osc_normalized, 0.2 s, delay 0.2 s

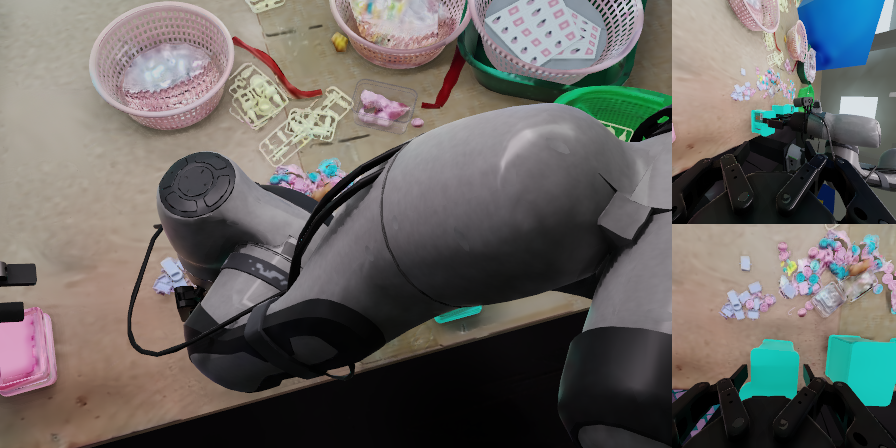R 377 36 78, 0 0 -100, 0 -100 0, 88. L 395 244 257, 0 -87 -49, 0 -49 87, 88. Camera 67 -2 955, 41 -12 -90, -27 -96 0

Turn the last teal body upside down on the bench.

[-0.001, -0.001, 0.088, 0.000, 0.000, 0.000, -1.00, 0.000, 0.000, 0.000, 0.000, 0.000, 0.000, -1.00]
